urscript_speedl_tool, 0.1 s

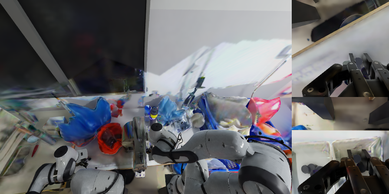R 97 955 239, 4 98 -20, -99 1 -14, 22. L -454 1053 192, 0 100 0, -93 0 38, 22. Camera 1065, 3 76 65, 100 -3 0

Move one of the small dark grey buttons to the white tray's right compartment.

speedl(in_tool([0.000, 0.000, 0.000, -0.05, -0.02, -0.01]), a=5) # right
rq_move(254) # right
speedl(in_tool([0.000, 0.000, 0.000, 0.00, 0.00, 0.00]), a=5) # left
rq_move(191) # left
